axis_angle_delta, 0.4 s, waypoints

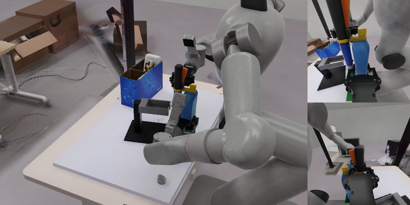R 212 101 315, -4 100 0, 100 4 0, 29. L 164 126 194, 3 -98 -18, -100 -3 0, 47. Camera -165 1132 935, 35 -76 -54, -91 -42 0

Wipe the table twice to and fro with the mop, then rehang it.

right position: 1.3 -5.5 0.1; rotation: 0.69 -0.28 -0.67 0.3; gripper: 0.0
left position: 1.4 -5.6 0.2; rotation: -0.86 -0.50 -0.14 0.5; gripper: 0.2
